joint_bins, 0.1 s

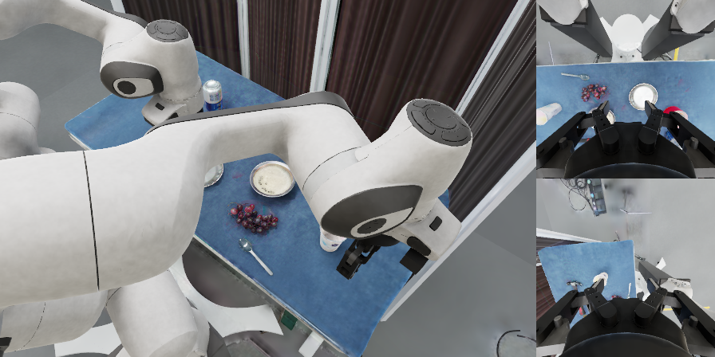R joints -11 -34 -21 -141 -12 108 19, 306 -470 346, -2 1 -100, -100 -2 2, 85. L joints -33 -23 -6 -153 -3 130 94, 300 7 230, 0 0 -100, -7 100 0, 69. Camera 3 -529 942, 42 40 -82, 70 -72 1

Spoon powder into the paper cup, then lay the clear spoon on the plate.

128 128 128 128 128 128 128 255 122 140 125 134 129 134 141 200
